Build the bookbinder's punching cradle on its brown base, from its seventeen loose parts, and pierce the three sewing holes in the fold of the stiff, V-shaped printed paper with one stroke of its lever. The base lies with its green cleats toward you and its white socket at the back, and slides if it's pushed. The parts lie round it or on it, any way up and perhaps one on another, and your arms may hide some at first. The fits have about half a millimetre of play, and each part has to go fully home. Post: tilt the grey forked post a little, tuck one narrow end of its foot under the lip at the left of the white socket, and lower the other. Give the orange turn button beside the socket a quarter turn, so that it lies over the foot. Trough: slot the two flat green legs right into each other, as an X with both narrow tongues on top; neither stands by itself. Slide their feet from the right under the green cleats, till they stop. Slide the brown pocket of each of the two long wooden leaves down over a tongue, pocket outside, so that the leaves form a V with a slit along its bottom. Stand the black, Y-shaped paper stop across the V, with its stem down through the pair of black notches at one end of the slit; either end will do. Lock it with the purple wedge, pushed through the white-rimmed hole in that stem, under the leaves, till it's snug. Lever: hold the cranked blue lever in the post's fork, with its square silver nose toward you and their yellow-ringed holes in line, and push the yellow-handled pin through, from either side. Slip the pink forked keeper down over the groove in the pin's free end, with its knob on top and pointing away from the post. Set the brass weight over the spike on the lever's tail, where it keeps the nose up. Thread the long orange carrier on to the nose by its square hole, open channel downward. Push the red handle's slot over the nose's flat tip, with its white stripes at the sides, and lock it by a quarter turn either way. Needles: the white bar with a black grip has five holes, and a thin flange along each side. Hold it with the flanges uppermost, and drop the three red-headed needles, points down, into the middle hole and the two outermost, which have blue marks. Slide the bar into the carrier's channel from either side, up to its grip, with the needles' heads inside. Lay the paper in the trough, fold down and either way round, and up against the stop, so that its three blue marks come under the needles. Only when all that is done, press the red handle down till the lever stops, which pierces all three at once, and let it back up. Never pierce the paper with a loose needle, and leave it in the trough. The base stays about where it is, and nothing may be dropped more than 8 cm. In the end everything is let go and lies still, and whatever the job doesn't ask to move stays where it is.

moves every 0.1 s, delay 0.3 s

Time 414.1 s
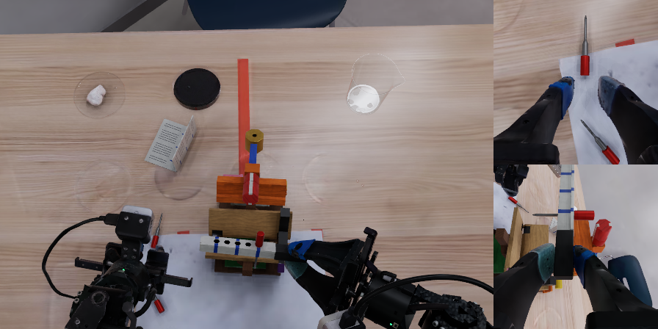C571 R510658277414522545511420559014e581621213 L463699287510585552598499482021e437635213

L502506505
L501504504
L501504504
L501505504
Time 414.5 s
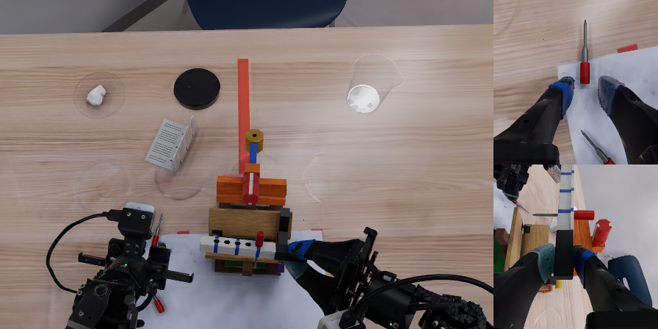C571 R510658277414522545511420559014e581621213 L463701289510585552598499482021e438636215

L500505503
L500502502
hold
L500500500500500500478
